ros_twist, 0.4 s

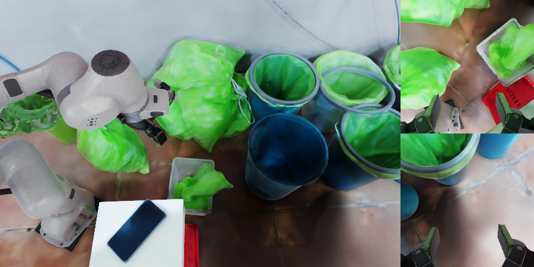R 346 -532 381, 46 0 -89, -2 -100 0, 88. L 261 230 349, 11 0 -99, -27 -96 -3, 84. Camera -33 -78 1065, 44 21 -87, 42 -91 0

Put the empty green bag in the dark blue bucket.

right_twist: {linear: {x: 0.000, y: 0.000, z: 0.000}, angular: {x: 0.00, y: 0.00, z: 0.00}}
right_gripper: {position: 0.088}
left_twist: {linear: {x: -0.011, y: -0.086, z: -0.072}, angular: {x: -0.02, y: 0.07, z: -0.31}}
left_gripper: {position: 0.085}
